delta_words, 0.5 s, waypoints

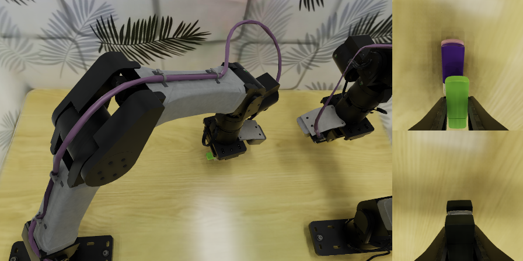R 333 558 309, 0 100 -2, -30 2 96, 18. L 77 609 282, -4 100 -3, 32 -2 -95, 18. Camera 652, 3 87 49, 100 -4 0

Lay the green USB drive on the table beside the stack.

R tipaway 0 close 13 L left 85 up 10 tipaway 1 tipright 2 close 6
